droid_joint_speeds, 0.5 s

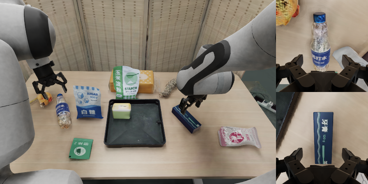R joints -5 8 9 -142 -3 150 -72, 477 -216 101, 0 0 -100, 55 -84 0, 85. L joints 11 34 15 -99 -18 106 -35, 520 444 104, -31 -32 -89, 45 -88 17, 85. Camera -73 26 722, 72 1 -69, 5 -100 3

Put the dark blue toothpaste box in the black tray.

[0.06, 0.36, -0.06, 0.12, -0.11, 0.24, 0.07, 0.16, -0.01, 0.08, -0.03, -0.18, -0.07, 0.24, 0.04, 0.00]
